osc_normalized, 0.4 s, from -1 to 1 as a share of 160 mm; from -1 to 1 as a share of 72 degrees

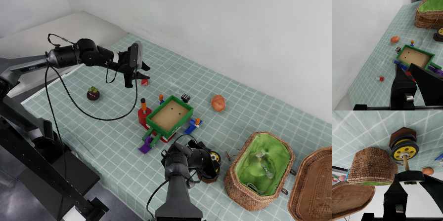R 297 -249 126, 64 -28 -72, 40 92 -1, 56. L 364 92 288, 67 -38 -64, -73 -51 -46, 29. Camera -67 -331 826, 49 38 -79, 61 -79 -1

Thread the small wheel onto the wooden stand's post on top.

[0.005, -0.001, 0.001, -0.003, -0.002, 0.005, -0.36, 0.000, 0.000, 0.000, 0.000, 0.000, 0.000, 0.42]
